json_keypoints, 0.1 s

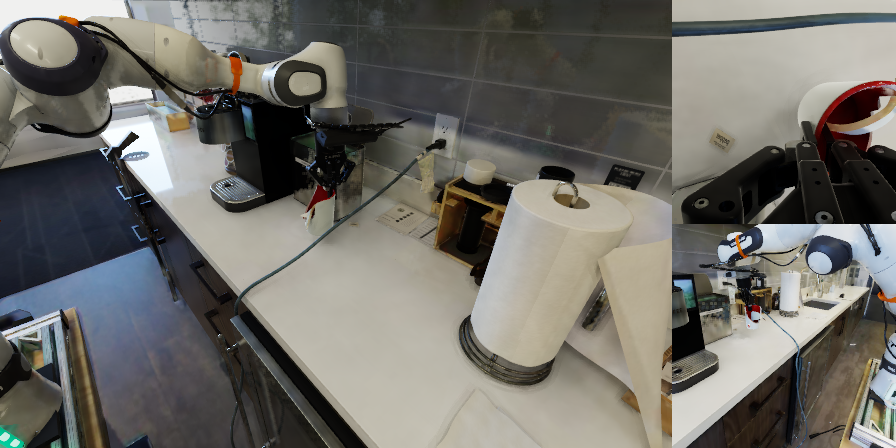R 712 13 344, -9 -15 -99, -97 25 5, 9. Camera 244 -578 749, 53 65 -55, 77 -63 0
{"arm": {"points": [722.4, 30.9, 462.3, 725.6, 9.5, 343.4, 698.0, 16.8, 344.7]}}

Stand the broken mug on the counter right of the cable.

{"arm": {"points": [711.9, 29.3, 468.7, 708.3, 9.1, 350.0, 689.0, 14.3, 351.4]}}
